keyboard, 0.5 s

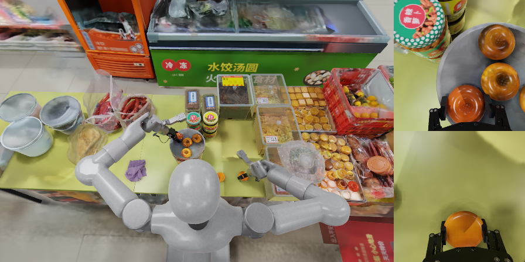R 283 1260 441, -12 97 22, 88 0 47, 52. L -125 1087 629, 45 87 22, 46 -1 -89, 59. Camera 1284, -1 85 52, 100 1 0

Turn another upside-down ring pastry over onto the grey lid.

R> a8 r28 w2 i6 q2 j4 x41 L> d7 r25 s5 k7 q1 l6 z11
